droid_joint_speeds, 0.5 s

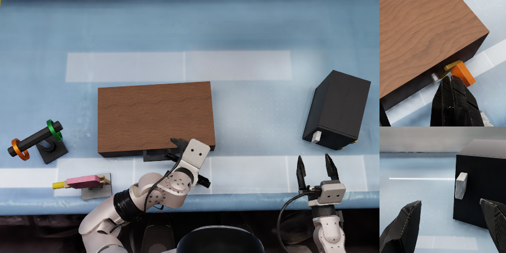R joints 27 -48 8 -10 44 -28 -2, 249 -260 97, 100 6 -8, 6 -100 0, 59. L joints -34 32 -42 -25 -86 54 65, 268 18 42, 58 -26 -77, -44 -90 -3, 0. Camera 98 33 940, 27 0 -96, 0 -100 0

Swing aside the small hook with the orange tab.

[0.00, 0.00, 0.00, 0.00, 0.00, 0.00, 0.00, 0.28, 0.02, 0.07, 0.05, -0.12, -0.15, 0.02, 0.11, 1.00]
